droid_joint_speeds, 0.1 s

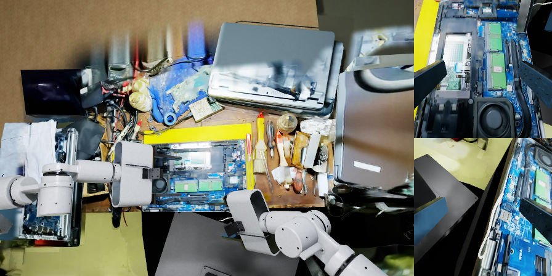R joints -7 100 -28 -56 -30 -42 79, 360 40 29, -27 65 -71, 75 60 27, 94. L joints -131 -52 159 -112 -58 53 6, 440 192 69, 17 -61 -77, -94 -33 4, 94. Camera 482 -28 889, 11 20 -97, 30 -94 -16

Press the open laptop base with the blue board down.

[-0.02, -0.01, 0.00, 0.01, 0.00, -0.01, -0.01, 0.00, 0.00, 0.00, 0.00, 0.00, 0.00, 0.00, 0.00, 0.00]
